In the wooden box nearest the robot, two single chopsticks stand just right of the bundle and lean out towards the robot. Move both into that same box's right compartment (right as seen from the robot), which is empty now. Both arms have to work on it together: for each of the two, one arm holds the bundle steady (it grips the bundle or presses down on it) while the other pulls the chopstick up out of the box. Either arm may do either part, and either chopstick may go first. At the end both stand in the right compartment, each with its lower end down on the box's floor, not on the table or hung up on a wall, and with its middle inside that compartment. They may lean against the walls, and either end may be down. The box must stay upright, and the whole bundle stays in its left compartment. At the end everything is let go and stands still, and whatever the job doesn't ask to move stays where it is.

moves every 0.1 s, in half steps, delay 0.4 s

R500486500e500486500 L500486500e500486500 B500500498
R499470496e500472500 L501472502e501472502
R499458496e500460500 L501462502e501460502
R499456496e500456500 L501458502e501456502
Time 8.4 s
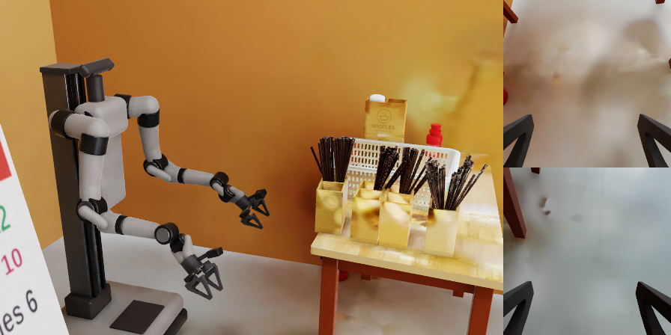C520 R469742621565565461470474408089e361689670 L511743757574567488468518407089e397690784

R499456496e500456500 L501456502e500456500
R499454496e500456500 L501456502e500456500
R499454496e500456500 L500456500e501456502
R499454496e500456500 L500456500e501454502
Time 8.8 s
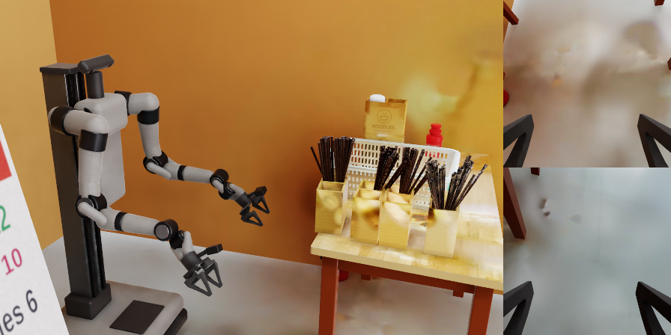C520 R468738621565565461470474408089e361685670 L511739756574567488468518407089e397686784

R499456498e500456500 L501456502e501456502
R499456498e500454500 L501456502e500456500
R499454496e500454500 L500458500e500456500
R499454496e499454498 L498458501e500456500
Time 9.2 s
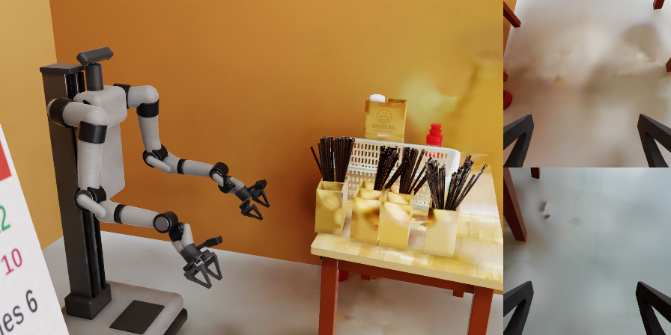C520 R468731621565565461470474408089e361678670 L511732756574567488468518407089e397679784

R499454496e500456500 L501456502e501456502
R499454496e500456500 L501456502e501456502
R499454498e500456500 L501456502e501456502
R499456496e500456500 L500458500e500456500
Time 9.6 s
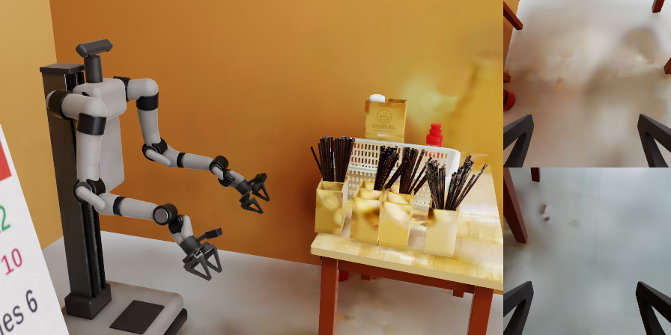C520 R468724621565565461470474408089e361671670 L511725756574567488468518407089e397672784

R499456496e500454500 L500458500e500456500
R499454496e500454500 L501456502e501456502
R499454496e500454500 L501454502e501454502
R499454496e500456500 L501456502e501456502
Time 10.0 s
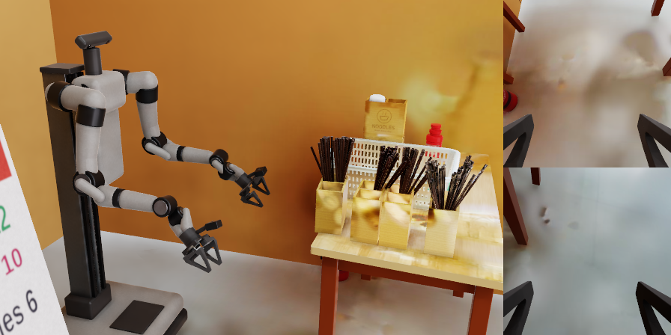C520 R468717621565565461470474408089e361664670 L511718756574567488468518407089e397665784

R499454496e500456500 L500456500e500456500
R499454496e500456500 L498458501e500456500
R499456496e500456500 L498458501e500456500
R499456498e500456500 L501458502e500456500
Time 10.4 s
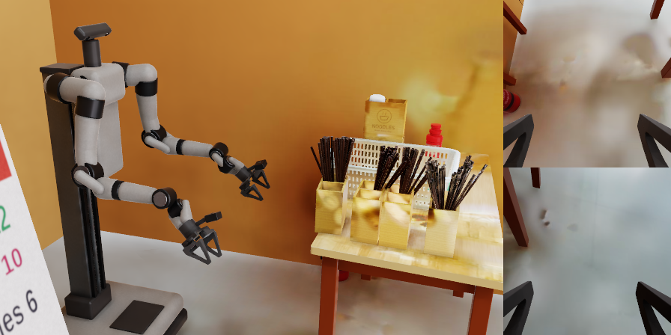C520 R468710621565565461470474408089e361657670 L511711756574567488468518407089e397658784

R500456500e500456500 L501456502e500456500
R499458498e500460500 L500460500e501460502
R499472498e500474500 L500474500e501472502
R499486498e500486500 L501488502e500486500
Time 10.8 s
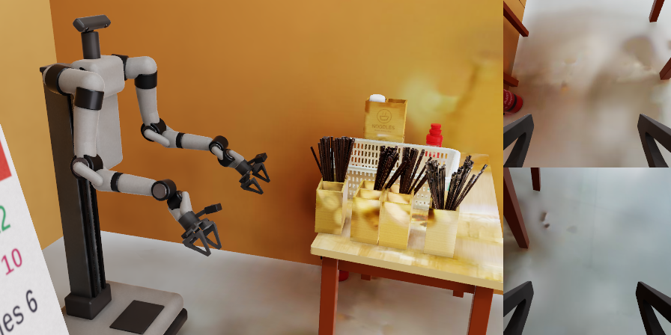C520 R468703621565565461470474408089e361650670 L511704756574567488468518407089e397652784

R499496498e500494500 Le500496500
R499498498e500496500 Le500498500
R499496496e500498500 Le500498500
R499496496
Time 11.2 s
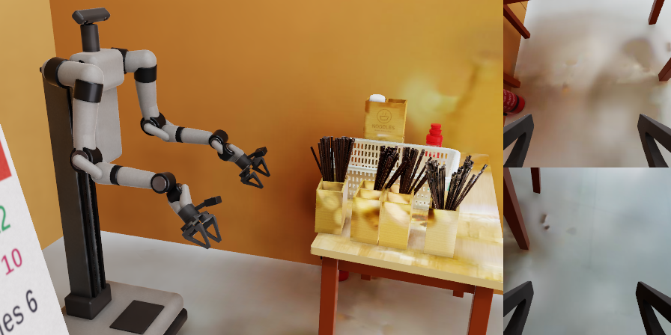C520 R468697621565565461470474408089e361645670 L511699756574567488468518407089e397646784

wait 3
R500484519501496496460 L498478494497506499460
R501468537503494491460 L498458488495514497460
R502452565506490486460 L500434485491522497460
R501444582505486484473 L493428485489526499460
R499438597507484481489 L491416480489530497461
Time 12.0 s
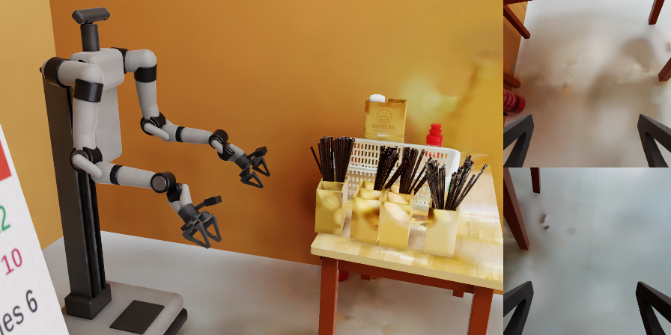C520 R468697622565565461470474408082e361645671 L511698756574566487468518407082e397646785

R497436595506484479500e455518537 L492410482489532497477
R499432597508484479500e460516540 L493406483489532497500
R500434599510484478500 L495404483488532495500
R503428602510484478500 L500396479487532494500
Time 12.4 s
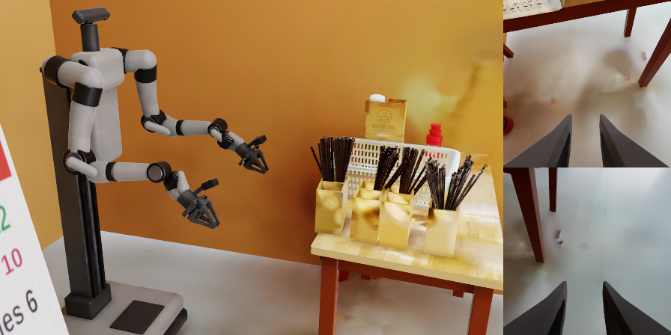C520 R470685634575558467474480405029e354648674 L511684751572563470453512412013e396644792

R502428598507484477500 L499394477487532494500
R502426598507484477500 L498394475487532494500
R501428594507486477500 L499392477487534494500
R500424592505486477500 L499392477487534494500
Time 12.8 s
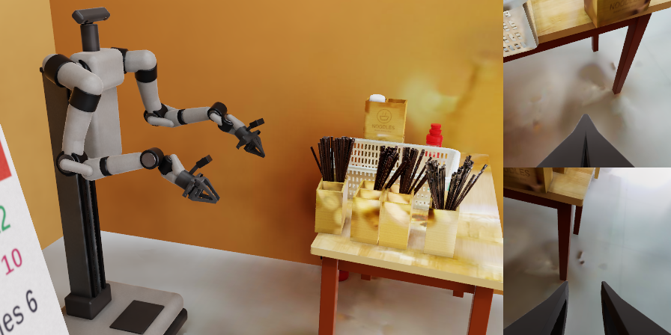C520 R470672653586547478482487402028e346651680 L509667747564558449435505425000e398640801

R499426590505486477500 L499390477487532492500
R500428586505486477500 L498396475487530492500
R501432582504488480500 L498404480489528493500
R500446565503490484500e500500521 L500424485492522494500
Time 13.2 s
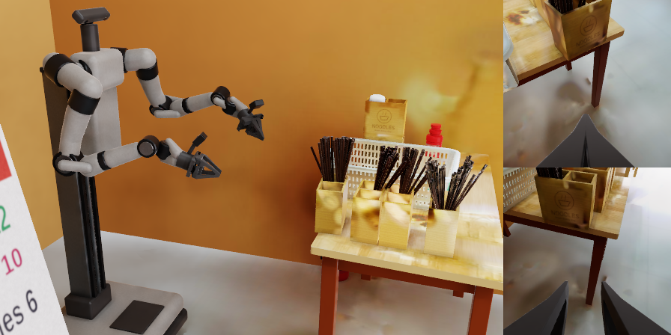C520 R471657673594533491492496400028e342652684 L508648742551550430419500441000e403633807

R502452552502492487500e503502522 L503436491492518496500
R502472525504496492500 L503464495496510499500
R500484513 L503484501
R500492500 L500494500
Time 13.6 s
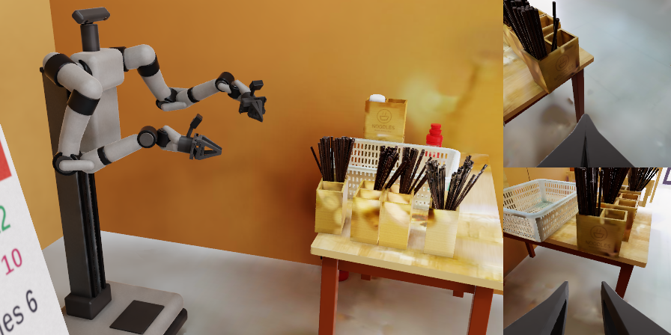C520 R471644691598519502502500400028e341652686 L506629736537542417409500460000e409627810

R500492500
R500494500
R500494500
R500494500
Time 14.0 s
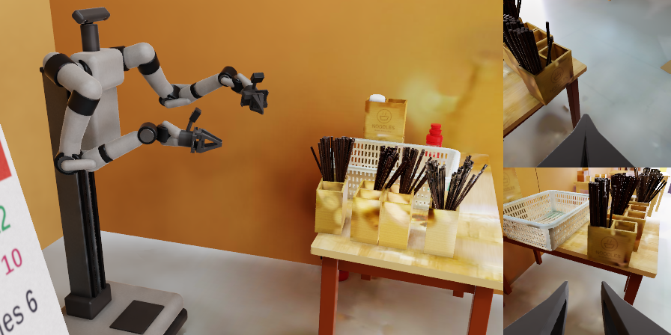C520 R471639696599515504504500400028e341652688 L507623735532539414406500465000e412624810

R500494500
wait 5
B505499501
B510498502
B514497503
B518497503
B518496503
B519496503
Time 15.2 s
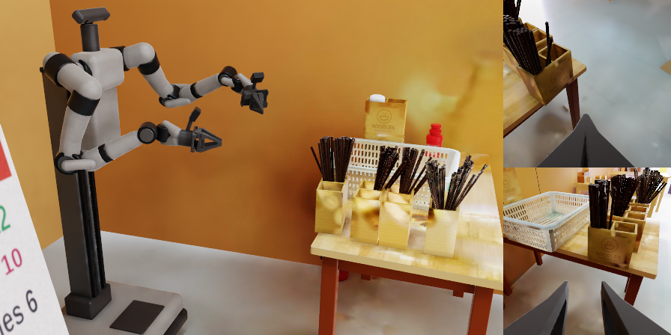C520 R471639696599515505504501400028e342652688 L507623735532539414406500465000e412624810

B519496504
B519496504
B519496504
B518496504
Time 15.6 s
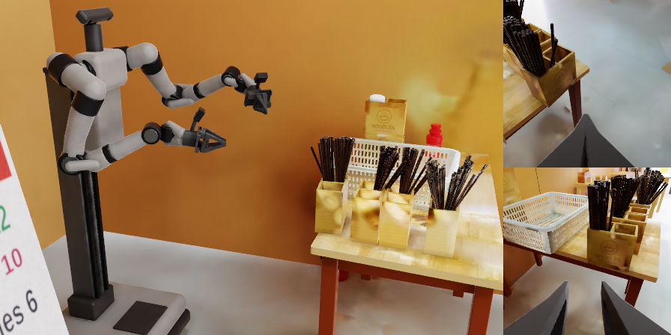C520 R475639695599515505505501400028e346652686 L511623734532539414406500465000e415624808

B518496504
B518496504
B518496504
B519496503
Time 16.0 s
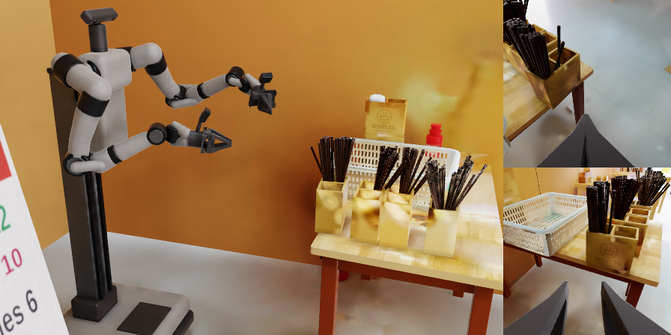C520 R480639693599515506506501400028e350652684 L515623733533539414407500464000e419624807

B519496503
B519496503
B519496504
B518496504
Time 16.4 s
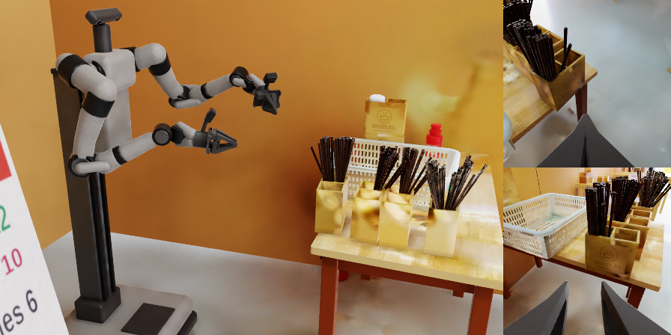C520 R485639692599515507507501400028e355652682 L519623733534539414407500463000e423624805

B518496504
B518496504
B518496504
B519495504
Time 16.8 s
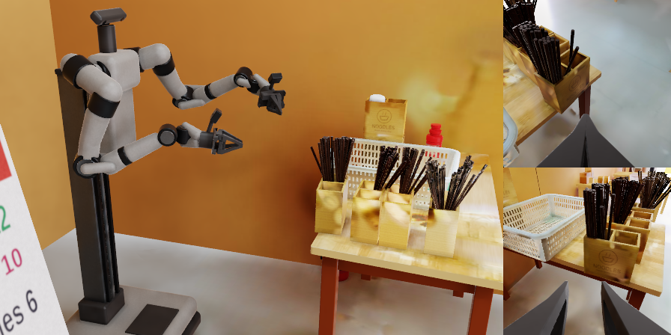C520 R489639691599515507507501400028e360652680 L524623732534539415407500462000e427624803

B519495503
B519495503
B519496504
B519496504
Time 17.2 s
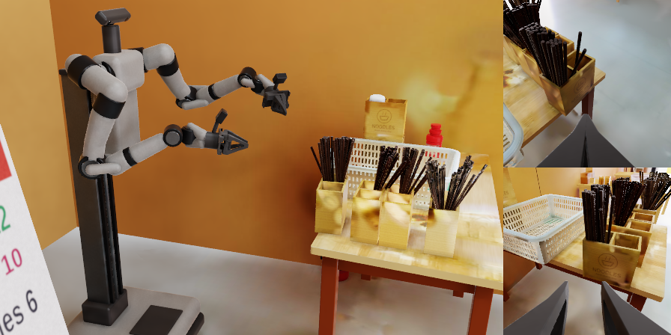C520 R494639690599515508508501400028e365652678 L528623731535539415408500462000e430624802

B518496504
B518496504
B518496504
B519496503
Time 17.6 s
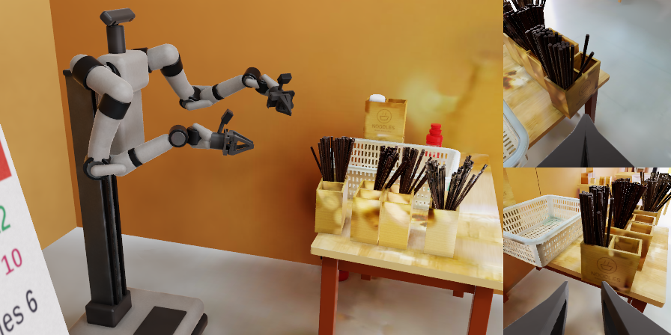C520 R499639689599515509509501400028e369652675 L533623730536539415408500461000e434624800

B519496503
B519496504
B519496504
B518496504
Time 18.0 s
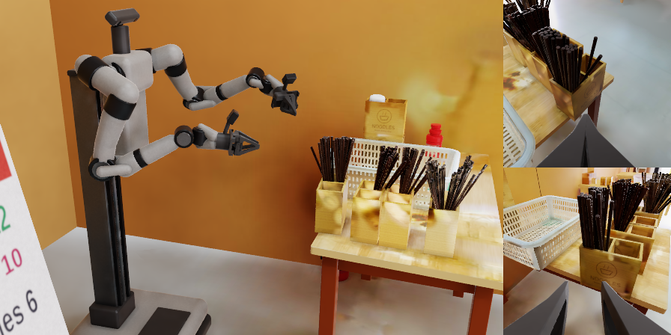C520 R503639688598515510510501400028e374652673 L537623729536539415408500460000e438624799

B518496504
B518496504
B518496504
B519496503
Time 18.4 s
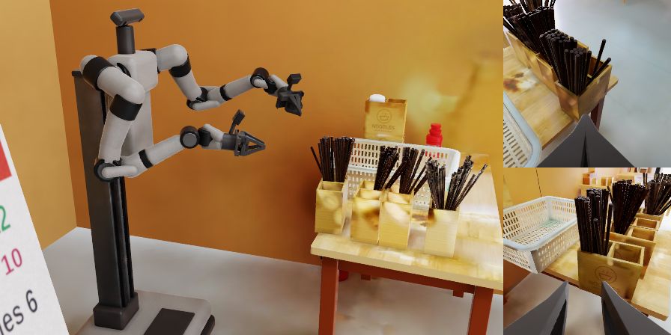C520 R508639687598515510510501401028e379652671 L541623728537539416409500460000e442624797

B519496503
B519495503
B519495504
B518495504
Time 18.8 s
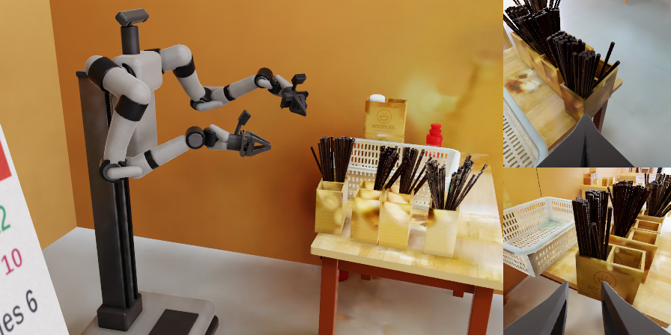C520 R513639686598515511511501401028e384652669 L546623728538539416409500459000e446624796

B518496504
B518496504
B514497503
B509498501
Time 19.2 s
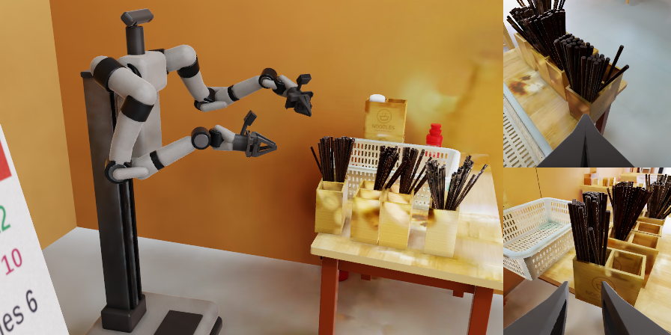C520 R518639685598515512512501401028e389652667 L550623727538539416409500458000e450624794

hold
hold
hold
hold
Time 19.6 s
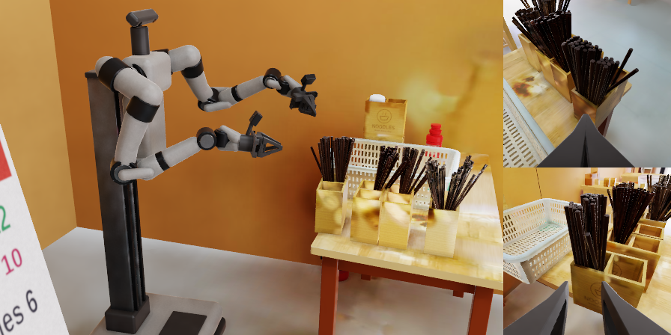C520 R522639684598515513513501401028e393652666 L554623726539539417409500458000e453624793

R508502500498502498500 L510500481502502500500
R515504503497504497500 L520502463502504500500
R523508503495508495500 L527502440504508501500
R526508504495508495500 L532500433504508501500
R524504505497506497500e517502529 L530494442504506499500
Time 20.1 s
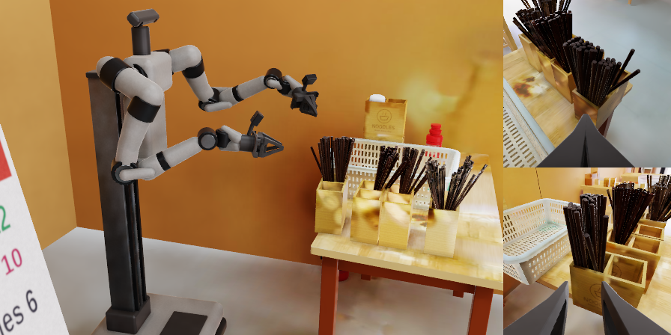C520 R523639684598514513513501401028e394652666 L555623726539539417410500457000e455623792

R523504503497508497500e516502533 L531492440502506498500
R524504507499506494500 L532500435504506499500
R521514510498506498500 L528502434504508501500
R521510503495508497500 L528494432502510500500
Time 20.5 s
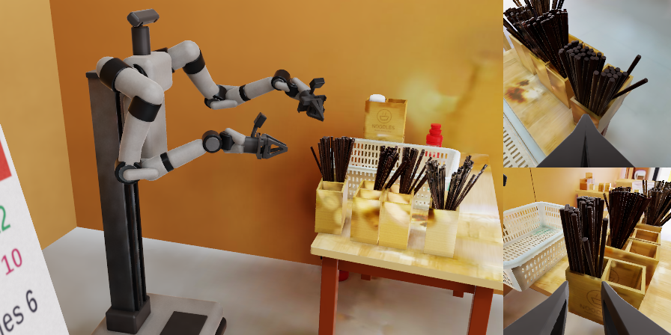C520 R527640684599511508509497400028e397652668 L560625716535542416408499461000e462620787

R526502506497508495500e519498537 L532494433504508499500
R524504505497506495500e516498544 L526498433504508501500
R522506507499506496500 L524498435502508502500
R520514508498506498500 L522500444502508500500
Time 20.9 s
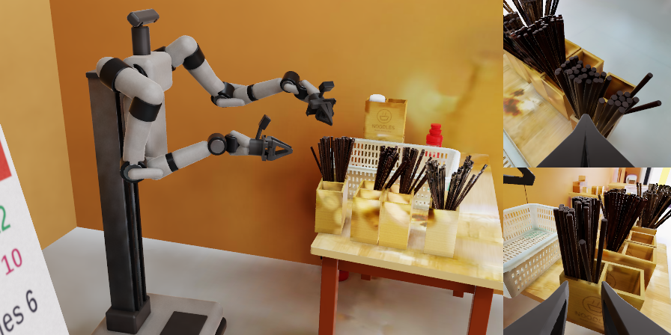C520 R531642685600509504504496400028e400653672 L567626705531544416406500465000e469615778

R513510505e513496501 L510500461e515482466
R512500499497504497500 L507500466
R510496500e511496495 L504502481e508488482
R504504501e504498509 L500500484502502502500
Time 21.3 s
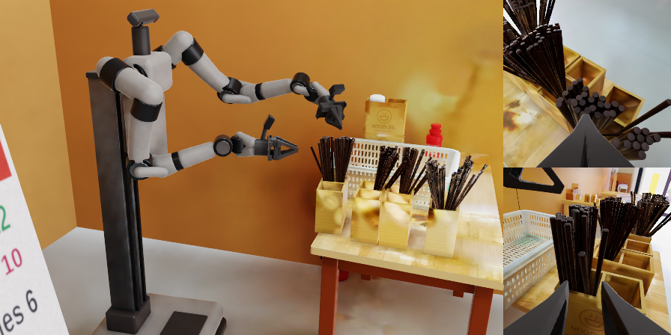C520 R536642686600505500500493400028e403653678 L573627695528547416405500469000e476609768

R502500500e504498499 L498498490e503494493
R513504503498504498500 L501504487
R520510506496506499500 L502514483
R521510503495508497500 L502518483502502502500
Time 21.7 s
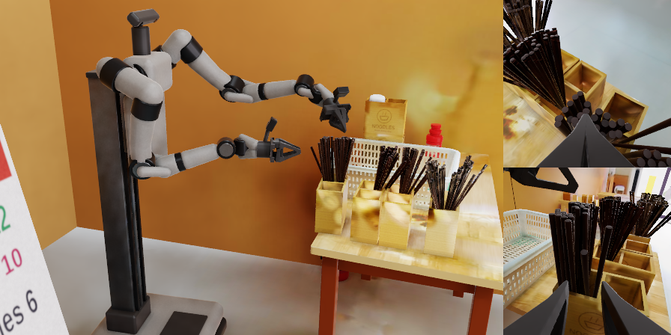C520 R538643686600503498498492400028e405652678 L575628690526547416404500470000e478606763

R516498500497506495500 L501512487
R515500501 L500508492
R508500500e512496491 L497506495e499502496
R510500498498506498500 L497512497
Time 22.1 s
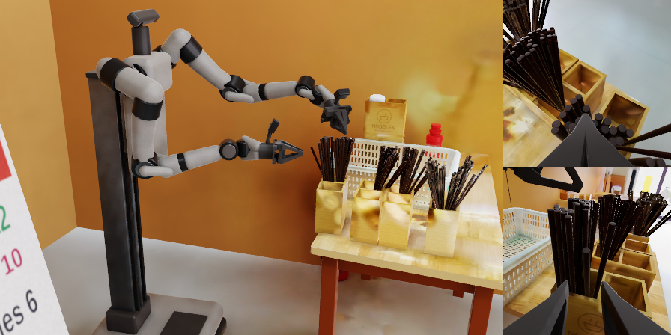C520 R540645687600503495495490401028e408652679 L576629688525548416404500471000e479606761

R508500498 L497512495
R502506502 L497514495
L495518495
L495516497
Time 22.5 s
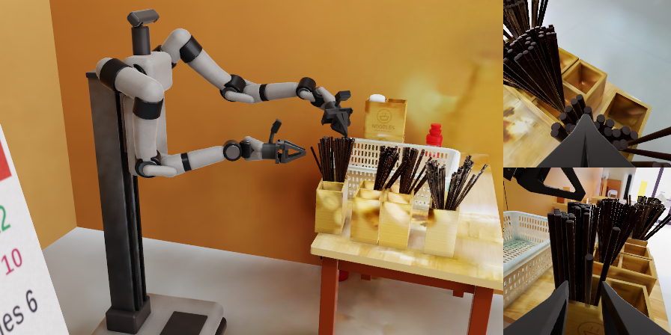C520 R543644687600500493493490401028e410651679 L576630688525548416404500471000e479605760

L495514497
L495512497
L495512497
L495512497
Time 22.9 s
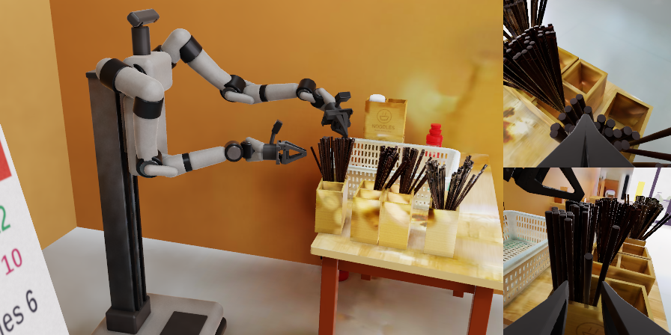C520 R543645687600500492492489401028e411651679 L576631687525548416404501472000e479606760

L495512497
L498510498
L498510500
L498508500
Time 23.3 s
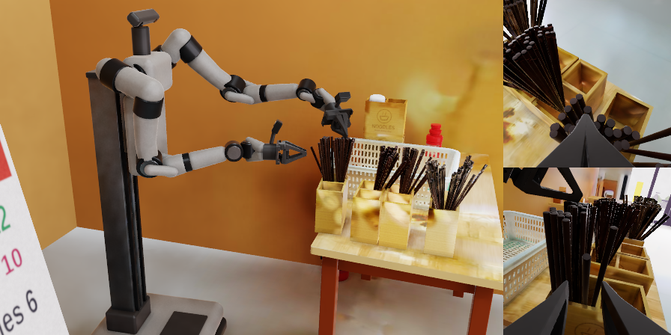C520 R543645687600500491492489401028e411651679 L576631687525548416404501472000e479606760

L498508502
L498506502
L498506502
L498506502
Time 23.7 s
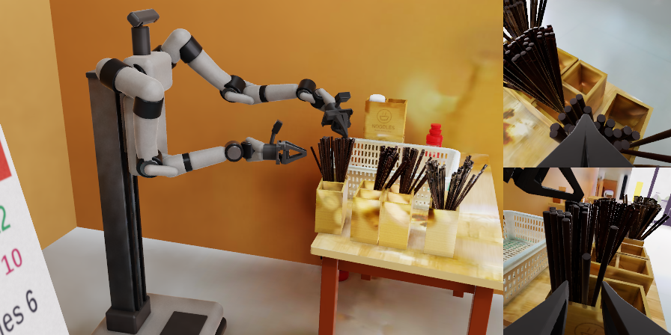C520 R543645687600500491491489401028e411651679 L576631687525548416404501472000e479606759

L498506502
L498506502
L498506500
L498504502
L498504502
L498506502
L498504500
L498504500
R510500500502498500500 L498506500
R520502498 L498506500
R528502496504498499500 L498508502
R533504490 L498508502
R529502493504498501500e523492513 L498508502
R524500497e519492512 L498508502
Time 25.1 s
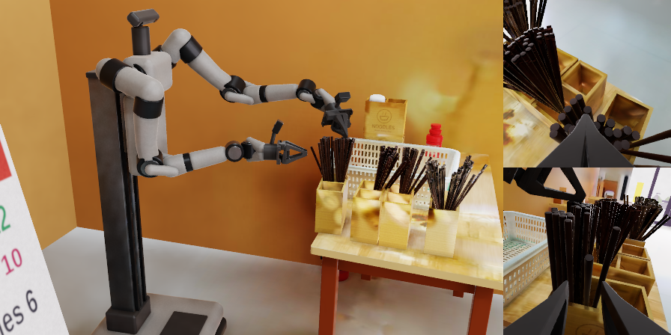C520 R544645687600500492492489401028e412651679 L576631687525547416404502472000e479606759

R518498496 L498508502
R514502497 L498508502
R507502494500498500472 L498508502
R503500497500498500472 L498508502
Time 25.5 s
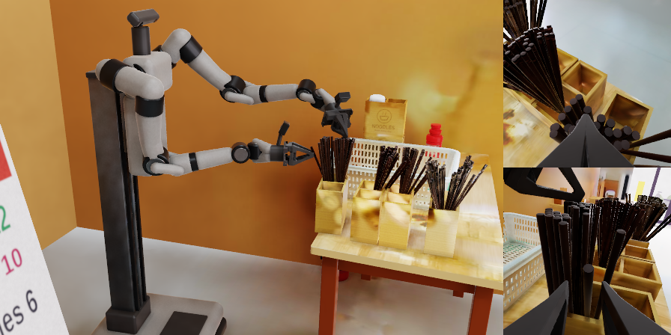C520 R550646686600500492492491401028e417650680 L576631687525547416404502472000e479606759

R501502496500498500485 L498508502
R500504498500498502493 L498508502
R500504498500498502494 L498508502
R500504498500498502494 L498508502
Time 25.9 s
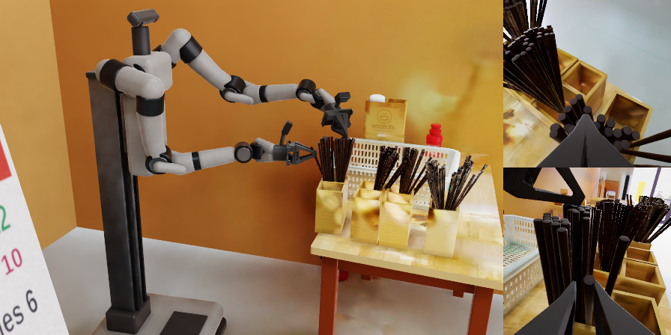C520 R552646686600499493493492401011e419649681 L576631687525547416404502472000e479606759

R503480497501498506494 L498508502
R507456496502498508494 L498508502
R512436497502498510494e518490516 L498508502
R513420501504498509494e526486523 L498508502
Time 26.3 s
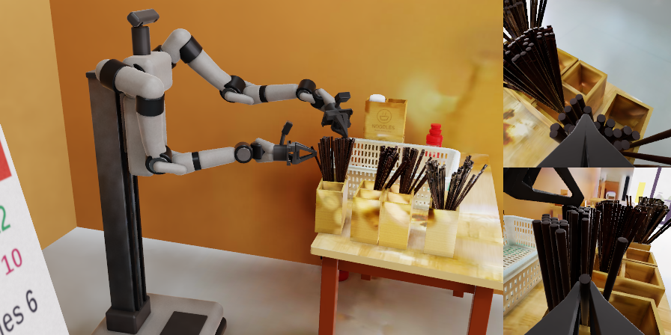C520 R552645686600499493493492401007e419649681 L576631687525547416404501472000e479606759

R512414499505498505494 L498508502
R514418499503498505494 L498508502
R514422497502498510494 L498508502
R513418501502498508494 L498508502
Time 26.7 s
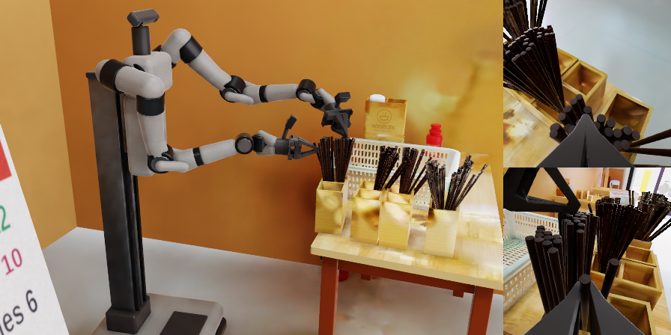C520 R553640685600508494495492400007e421648682 L576631687525547416404501472000e479606759

R512408499503498505494e546470514 L498508502
R512414499504496507494e550466513 L498508502
R512416499504498507494 L498508500
R513414493503498505494 L498508502
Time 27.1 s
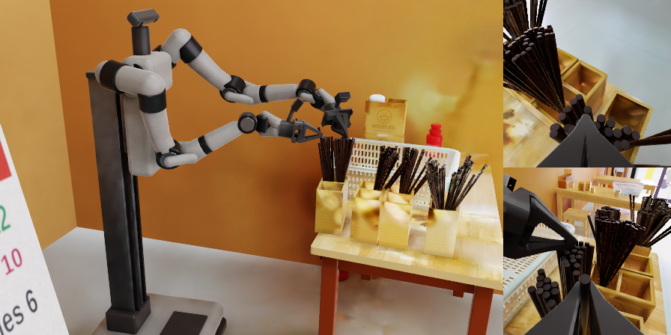C520 R556626684599515496496494400007e428644683 L576631687525547416404501472000e479606759

R513416485504498507494 L498508502
R509432484503498505494 L498508502
R508446472503496503494 L498508502
R507468451504494507494 L498508502
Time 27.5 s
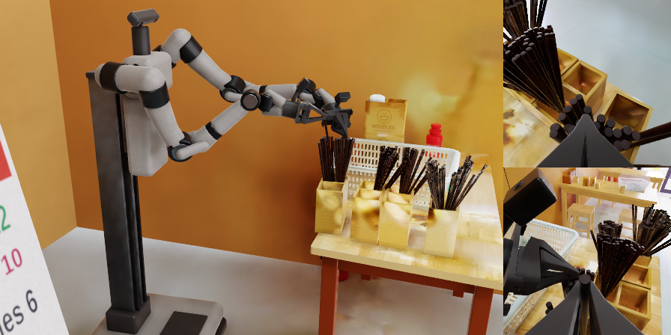C520 R558612685597522499500495400007e438638685 L576631687525547416404501472000e479606759

R504480456 L498508502
R502486471500494500494 L498508502
R502496473502492502494 L498508502
R500500455502496502494 L498508502
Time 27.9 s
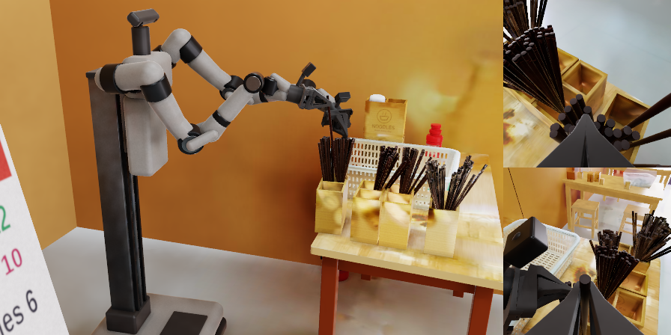C520 R561602680596528502503498400007e446632683 L576631687525547416404501472000e479606759

R501498467 L498508502
R500496484500496500494 L498508502
R500494484 L498508502
R500496484500498502494 L498508500
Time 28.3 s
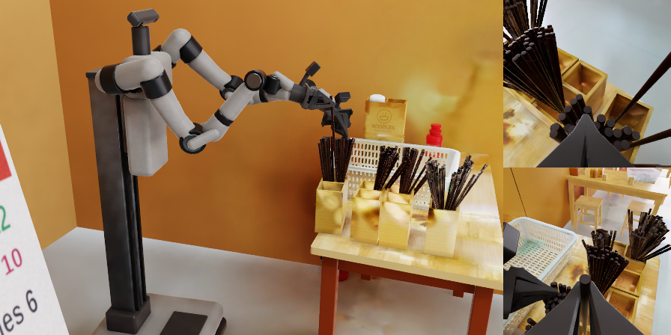C520 R562600672595530506506500400007e448630678 L576631687525547416404501472000e479606759

R500500482 L498508502
R500498484500498502494 L498508502
R500500484 L498508502
R500498484500498500494 L498508502
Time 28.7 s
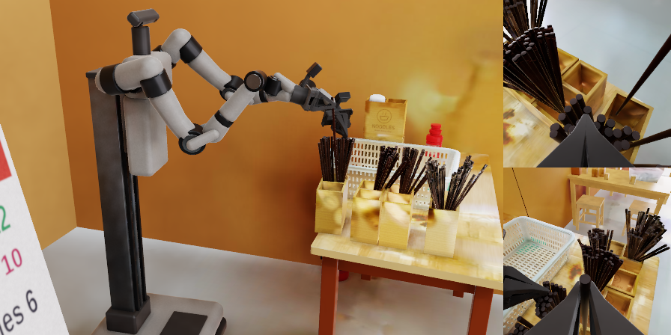C520 R562600668595530508508500400007e448629675 L576631687525547416404501472000e479606759

R500500492 L498508502
R499500496 L498508502
L498508502
L498508502
